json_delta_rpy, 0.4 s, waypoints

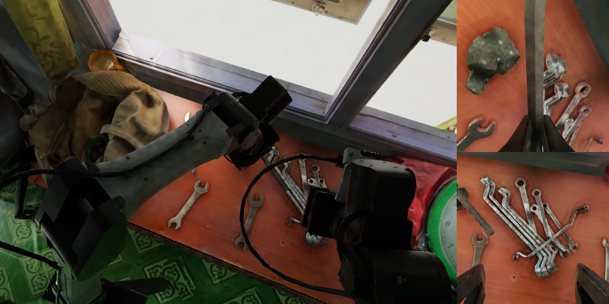R 314 -149 228, 50 8 -86, 15 -99 0, 66. L 406 4 100, 23 -21 -95, 75 -58 31, 9. Camera 147 -20 767, 33 12 -94, 34 -94 0

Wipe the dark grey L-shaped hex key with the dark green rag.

{"right": {"position": {"x": 17.4, "y": 44.0, "z": -32.3}, "rotation": {"roll": 0.0, "pitch": -0.6, "yaw": 1.8}}, "left": {"position": {"x": -11.8, "y": 50.2, "z": 34.9}, "rotation": {"roll": 0.1, "pitch": -0.2, "yaw": -5.5}, "grip": 0.00}}
